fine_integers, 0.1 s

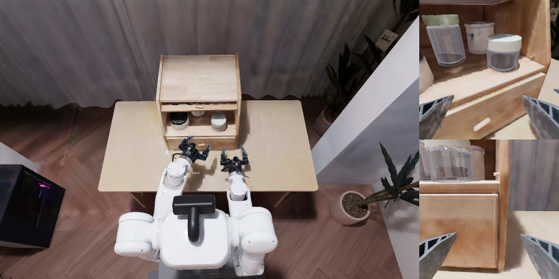R 474 -180 98, 99 5 -12, 5 -100 -3, 86. L 472 -11 193, 82 -45 -36, -48 -87 -2, 86. Camera -120 -49 1350, 46 -1 -89, -3 -100 -1
47389,-18043,9797,-23172,-269,-20477,8620,47249,-1110,19286,23102,-6137,15951,8620

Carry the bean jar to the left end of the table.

47389,-18044,9797,-23172,-268,-20477,8620,48116,-3641,20197,22907,-6631,15405,8620
